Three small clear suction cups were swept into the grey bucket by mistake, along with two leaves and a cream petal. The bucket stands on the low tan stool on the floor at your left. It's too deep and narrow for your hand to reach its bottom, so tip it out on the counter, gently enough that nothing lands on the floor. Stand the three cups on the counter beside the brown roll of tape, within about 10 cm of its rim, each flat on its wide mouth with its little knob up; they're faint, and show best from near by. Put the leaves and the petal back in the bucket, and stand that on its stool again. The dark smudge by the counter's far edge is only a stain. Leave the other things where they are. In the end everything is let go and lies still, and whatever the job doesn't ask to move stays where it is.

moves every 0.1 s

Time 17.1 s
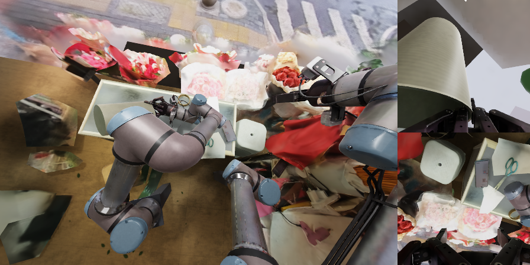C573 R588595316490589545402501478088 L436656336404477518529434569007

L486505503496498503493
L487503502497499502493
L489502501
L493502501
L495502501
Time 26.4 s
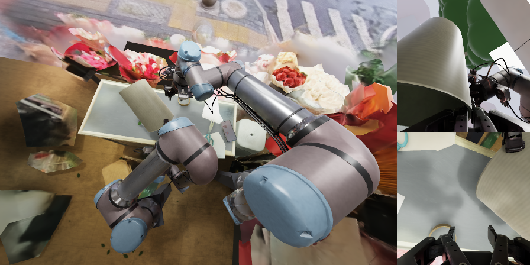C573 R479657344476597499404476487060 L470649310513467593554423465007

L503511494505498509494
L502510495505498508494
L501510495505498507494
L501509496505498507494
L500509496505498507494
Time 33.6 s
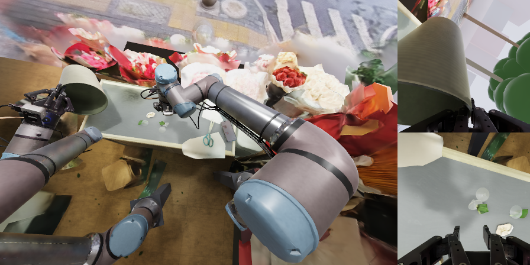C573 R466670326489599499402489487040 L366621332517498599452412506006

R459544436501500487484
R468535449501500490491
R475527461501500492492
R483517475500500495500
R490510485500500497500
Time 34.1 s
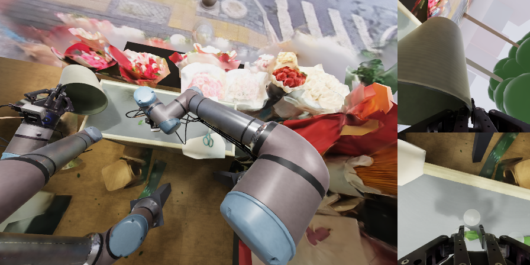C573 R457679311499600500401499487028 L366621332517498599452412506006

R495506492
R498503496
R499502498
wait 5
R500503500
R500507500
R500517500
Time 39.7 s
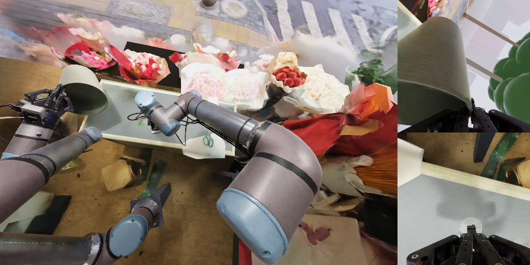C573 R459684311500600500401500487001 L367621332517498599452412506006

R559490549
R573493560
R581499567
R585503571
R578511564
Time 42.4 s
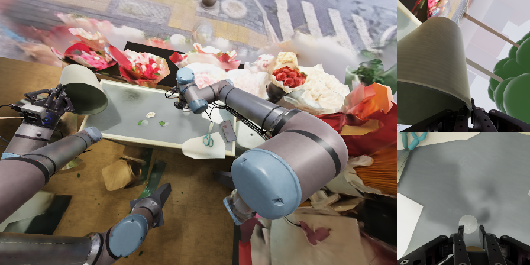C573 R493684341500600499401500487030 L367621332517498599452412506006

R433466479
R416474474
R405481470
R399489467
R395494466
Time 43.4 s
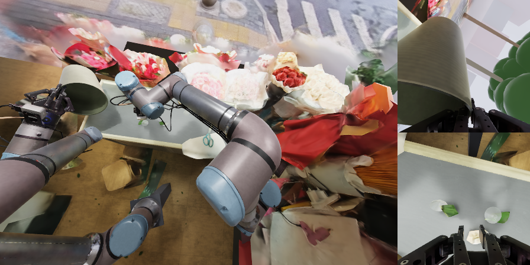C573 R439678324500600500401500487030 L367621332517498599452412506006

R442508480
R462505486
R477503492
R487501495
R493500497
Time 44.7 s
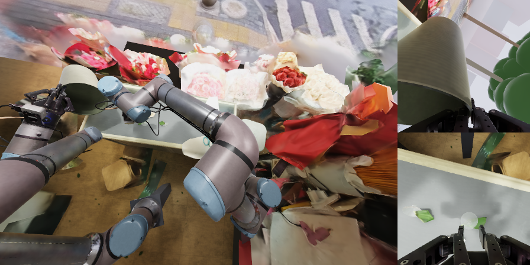C573 R427680320500600500401500487030 L367621332517498599452412506006

R502517499
R502526499
R502531498
R502533498
R501527499
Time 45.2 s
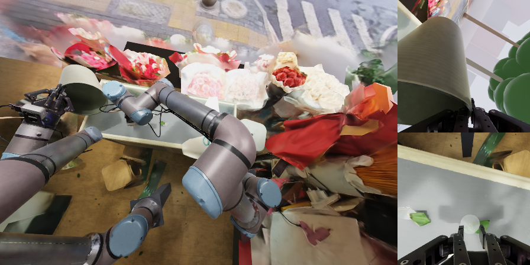C573 R427686320500600500401500487030 L367621332517498599452412506006

R501520499
R501513499
R501508499
R501505499500500500470
R500503500500500500470
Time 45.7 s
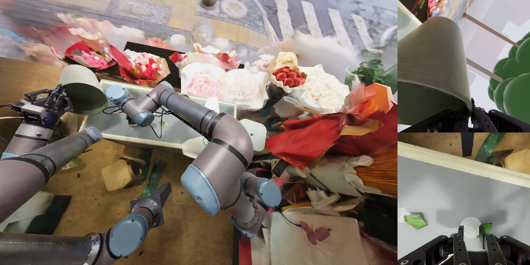C573 R427690320500600500401500487030 L367621332517498599452412506006

R500502500500500500470
hold
R500500500500500500484
hold
R500496500
R501491500
R501484500
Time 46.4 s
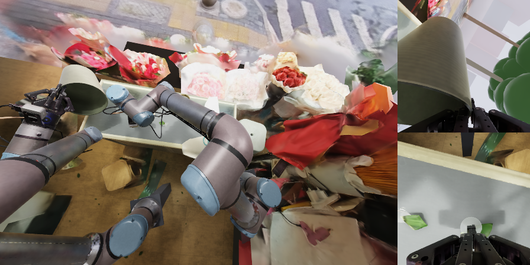C573 R427690319500600500401500487001 L367621332517498599452412506006

R500477500
R499474501
R499475501
R499481501
R499486501
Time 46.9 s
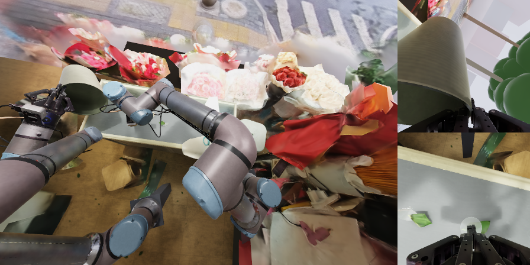C573 R427685319500600499401500487001 L367621332517498599452412506006

R499490501
R499493501
R499495501
R499497501
hold
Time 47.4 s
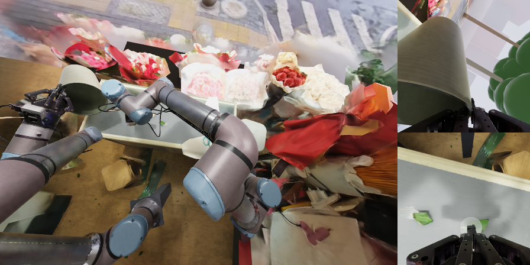C573 R427683320500600500401500487001 L367621332517498599452412506006

hold
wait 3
R506499502
R511496505
R528494512
R544491520
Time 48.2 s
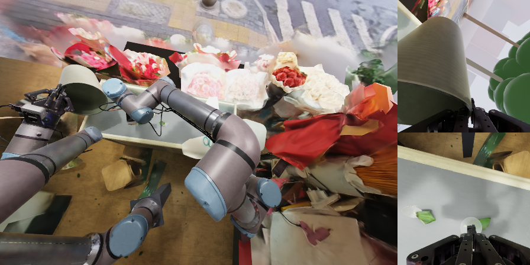C573 R430682321500600500401500486001 L367621332517498599452412506006

R564493528
R579495535
R591500540
R598503543
R598508543
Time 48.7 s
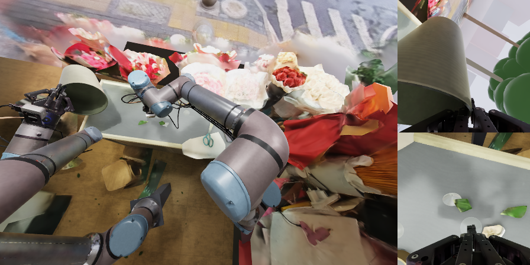C573 R452681331500600500401500486001 L367621332517498599452412506006

R597511542
R584518536
R572523531
R553526522
R537527515
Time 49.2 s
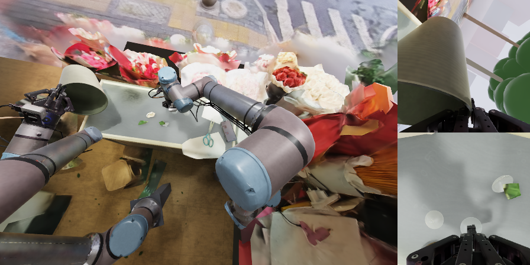C573 R476686342499600500401499486001 L367621332517498599452412506006

R522522509
R513518505
R507513502
R504509500
R503506500500500499529
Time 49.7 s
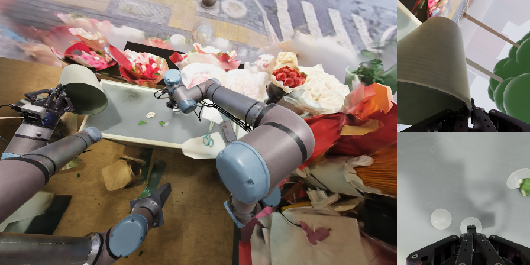C573 R480690344499600500401499486001 L367621332517498599452412506006

R502504499500500499529
R502503499500500499529
R502503499499500499529
R501502499499500500516
R501502499
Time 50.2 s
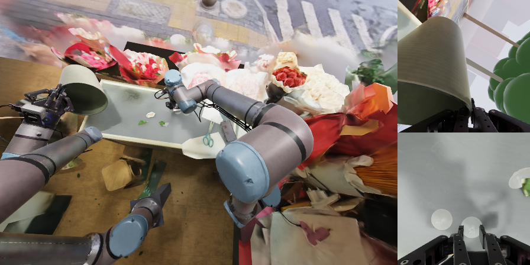C573 R480691344500600500401500486030 L367621332517498599452412506006

hold
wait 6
R499496500
R499492500
R499481499
R499470499502500500500
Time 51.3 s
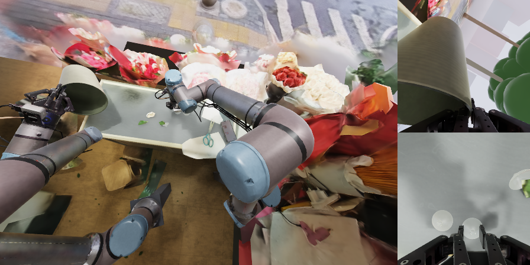C573 R481690343500600499401500486030 L367621332517498599452412506006

R495461494507499502506
R492457487511498504506
R486460474520495507521
R481465463528493510521
R476475453535491512528
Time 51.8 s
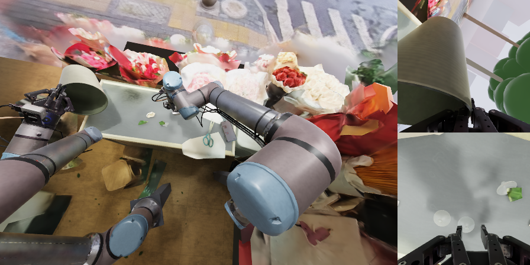C573 R478679338495599514402497483042 L367621332517498599452412506006

R473482446540489514527
R472493441543489515515
R472501438545488516512
R474507441542489516500
R476510444539489515500
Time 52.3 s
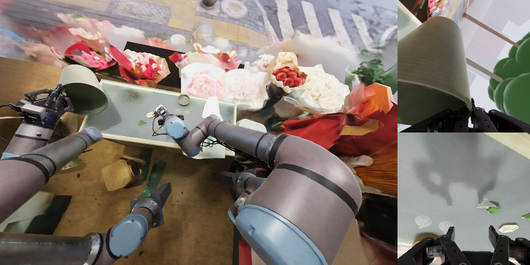C573 R469679322477582552405493469063 L367621332517498599452412506006

R482510454531492512500
R487508463524494509500
R492505475516496506500
R495503485509498504500
R497502492505499502500
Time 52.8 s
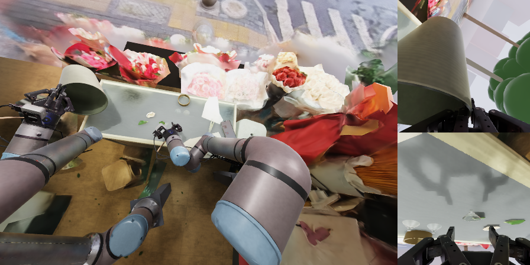C573 R465681312466565568408493462063 L367621332517498599452412506006

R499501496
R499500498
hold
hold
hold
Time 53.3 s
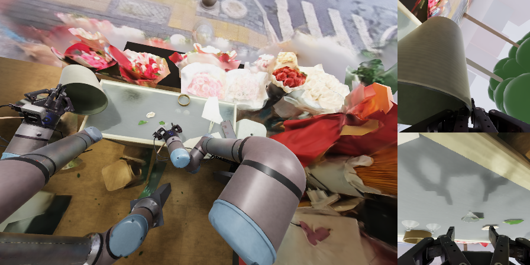C573 R465681312466564569408493461063 L367621332517498599452412506006

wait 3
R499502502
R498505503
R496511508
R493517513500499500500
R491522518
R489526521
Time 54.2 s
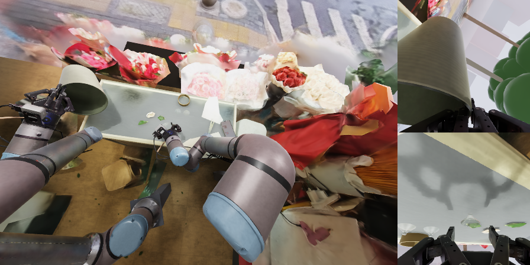C573 R463685314466564569408493461063 L367621332517498599452412506006

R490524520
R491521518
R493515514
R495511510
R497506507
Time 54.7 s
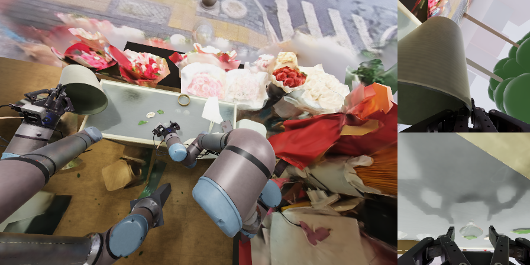C573 R461691318465564569408493460063 L367621332517498599452412506006

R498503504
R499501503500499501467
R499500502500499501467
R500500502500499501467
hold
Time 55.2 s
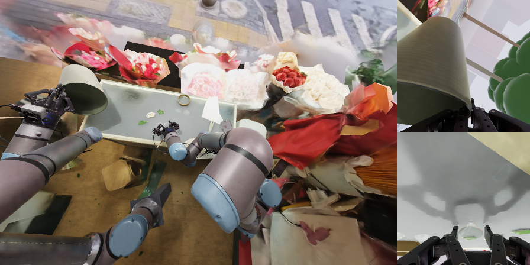C573 R460691319464564568409492460046 L367621332517498599452412506006

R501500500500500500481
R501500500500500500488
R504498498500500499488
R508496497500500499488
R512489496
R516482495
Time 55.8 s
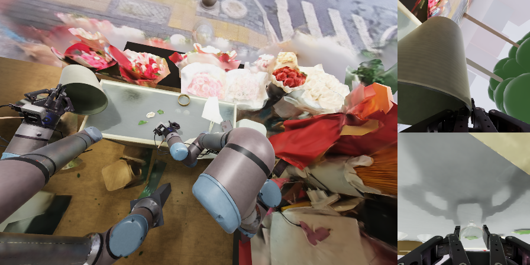C573 R462690319465564568409493459042 L367621332517498599452412506006

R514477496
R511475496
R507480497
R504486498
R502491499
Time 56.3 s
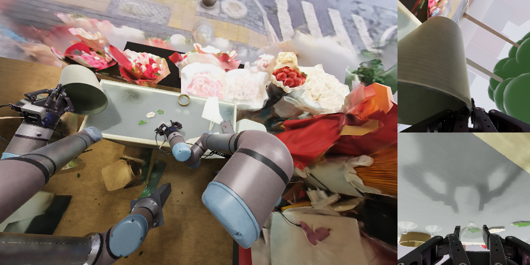C573 R465685318465564568409493459042 L367621332517498599452412506006

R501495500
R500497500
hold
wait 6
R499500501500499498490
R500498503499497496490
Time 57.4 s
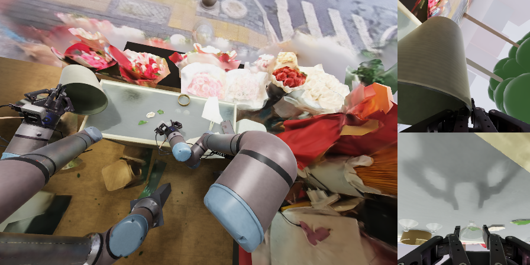C573 R465684318465564568409493459042 L367621332517498599452412506006

R500493507498492489490
R501488511496487483490
R502485517495482475490
R503485521494478469490
R504488524493475464490
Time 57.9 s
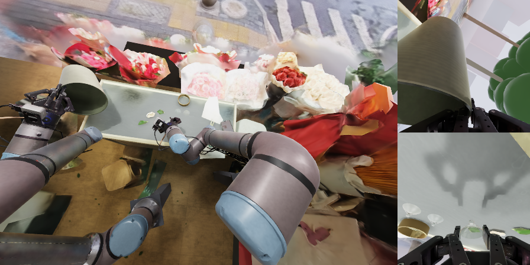C573 R465681322470573561416509447042 L367621332517498599452412506006

R504491526493473462490
R505495527493472461490
R505497527492472460490
R505498527492471460490
R505499527492471459490
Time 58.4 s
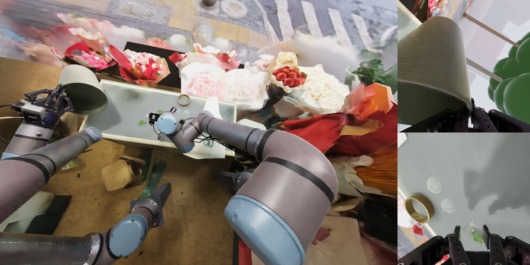C573 R466680330487587548444534425042 L367621332517498599452412506006

R505500527492471459490
R506501528492471459490
R505501527492471459490
R505501527492471459490
R505501527492472459490
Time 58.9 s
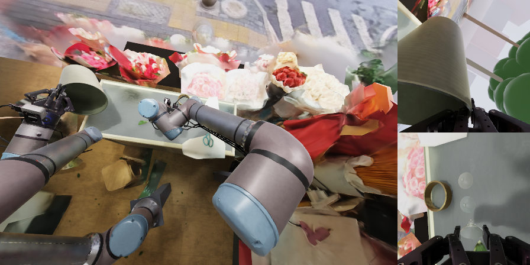C573 R467681338512590541486543411042 L367621332517498599452412506006

R504501528492472460490
R504500528492472460490
R504500528492471460490
R504500528492471459490
R504500528492471459490
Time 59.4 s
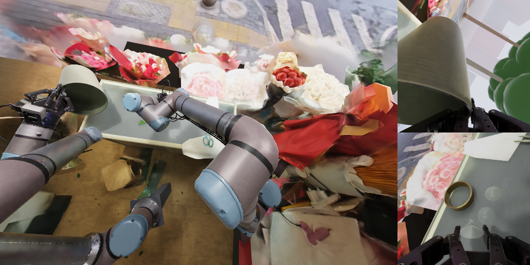C573 R469681347537583542530532410042 L367621332517498599452412506006

R504504528492471459490
R503508528492472459490
R503516525493474462490
R502522522494476465490
R502525517495481472490
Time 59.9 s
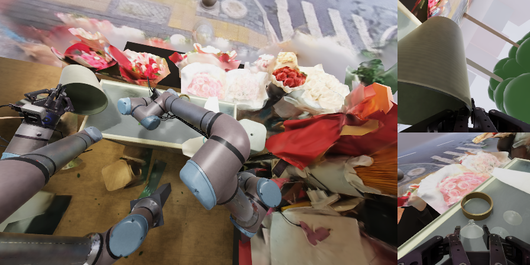C573 R470684355555567549562507422042 L367621332517498599452412506006

R501526512496485479490
R501521508497491486490
R500516504498495492490
R500510502499497496490
R500506501
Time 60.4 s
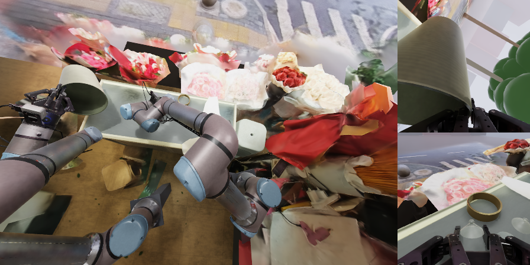C573 R470690357559560553570495428042 L367621332517498599452412506006

R500503501500499499521
R501502500500500500521
R501501500500500500521
R501501500500500500521
R501500500500500500513
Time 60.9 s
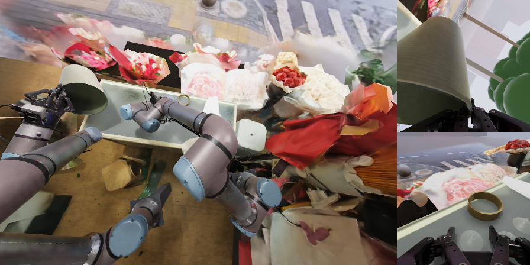C573 R470691357559560554570494429063 L367621332517498599452412506006

hold
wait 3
R499495499
R498492498
R494481495500501501500
R490472492
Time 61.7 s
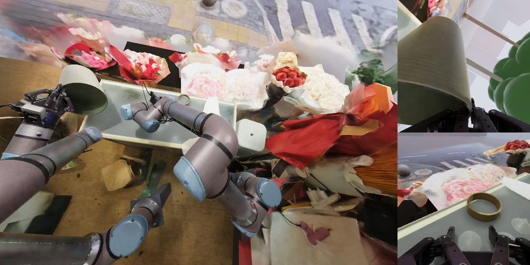C573 R470690357560560553570494429063 L367621332517498599452412506006

R481465487496504507500
R474461483493506513500
R465463479488511522495
R457466475484514530495
R450475471481518535493
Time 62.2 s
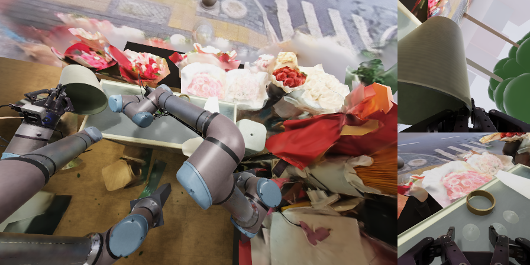C573 R462680351553573543565498424061 L367621332517498599452412506006

R446483469478520539490
R441496466477521541500
R438506464476521542500
R439517465478520540500
R442524467479519538500
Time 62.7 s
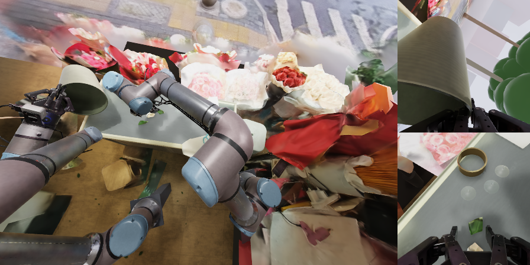C573 R445680341523596514547502412053 L367621332517498599452412506006

R453530474484515530500
R464534479487512523500
R477530487492507515500
R486527492495504509500
R493520495497502504500
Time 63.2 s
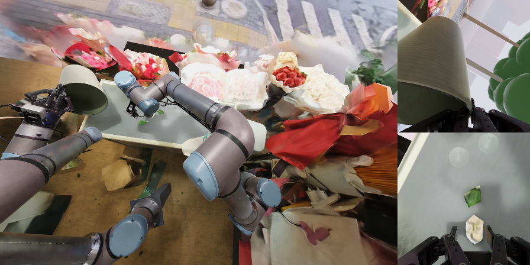C573 R435689336501600501536500407053 L367621332517498599452412506006

R497513498
R499508499
R499505499
R500503499
R500502499
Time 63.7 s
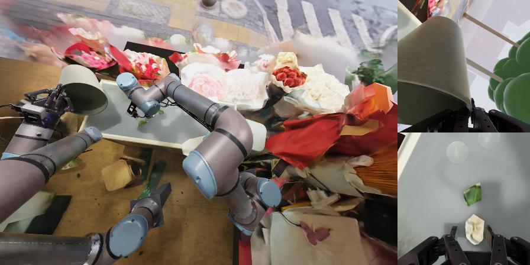C573 R434691335500600500535500407053 L367621332517498599452412506006

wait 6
R500501500
R500502500
R500502499
R500503499
R500503498
R500504498
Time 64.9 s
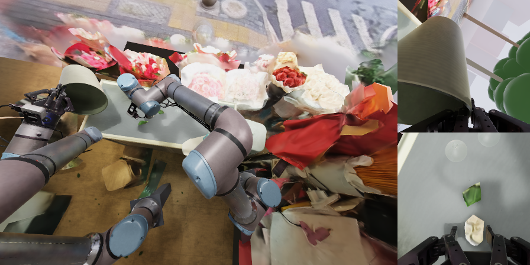C573 R434692335500600500535500406053 L367621332517498599452412506006

R500504498
R500504498
R500504498
R500504498
R500504498
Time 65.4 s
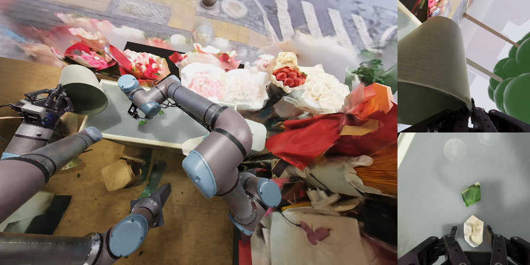C573 R435693335500600500535500406053 L367621332517498599452412506006

R500504497
R500504497
R499504497
R499503498
R499503499
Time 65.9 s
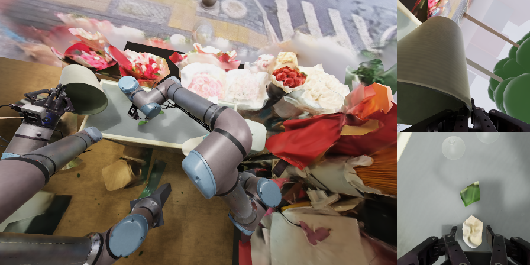C573 R435694334500600500535500406053 L367621332517498599452412506006

R500503499
R500503499
R500503499
R500504499
R500503499
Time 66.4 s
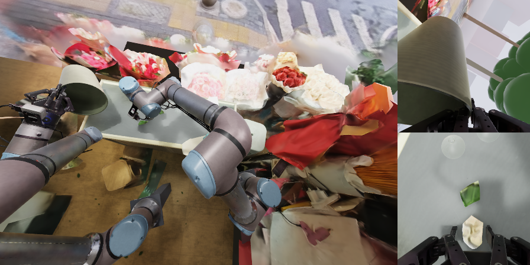C573 R434695334500600500535500406053 L367621332517498599452412506006

R500504499
R500500500
hold
R500499500
R500498500
R500497500
R500497500
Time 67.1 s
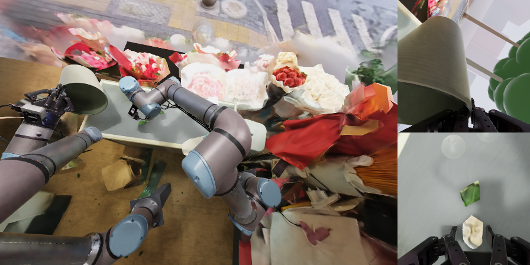C573 R435695334500600500535500406053 L367621332517498599452412506006

R500496500
R500494500
R500494500501500501484
R500494500501500501484
R499495500501500501460
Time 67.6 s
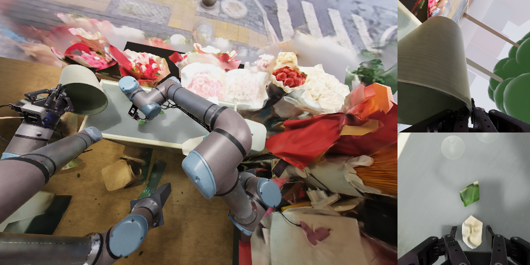C573 R435694334500600500535500406047 L367621332517498599452412506006

R499496501500500500460
R499496501500500500465
R499496501500500500468
R499482501500500500472
R499468500500500500472
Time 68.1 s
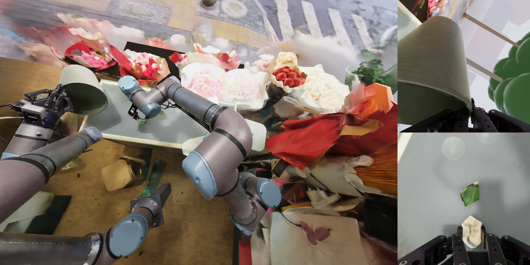C573 R435693334500600500535500406033 L367621332517498599452412506006

R500469500500500500472
R500474500
R500484500
R500491500
R500495500
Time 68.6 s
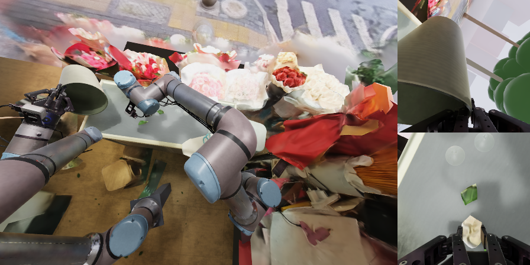C573 R435686334500600500535500406033 L367621332517498599452412506006

R500497500
hold
hold
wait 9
R500500500499503501490
R500498500497505502490
